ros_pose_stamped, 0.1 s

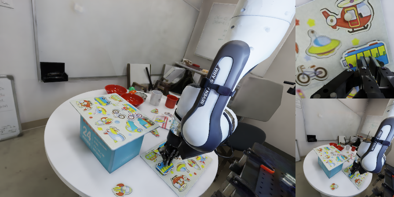R 408 73 35, 0 0 -100, 34 94 0, 11. Camera 254 499 485, 56 -72 -42, -69 -68 24
pose: {position: {x: 0.4077, y: 0.0726, z: 0.0355}, orientation: {x: 0.174, y: 0.985, z: -0.001, w: 0.001}}
gripper: {position: 0.0110}

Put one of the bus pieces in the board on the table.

pose: {position: {x: 0.4101, y: 0.0712, z: 0.0279}, orientation: {x: 0.171, y: 0.985, z: -0.001, w: 0.001}}
gripper: {position: 0.0001}
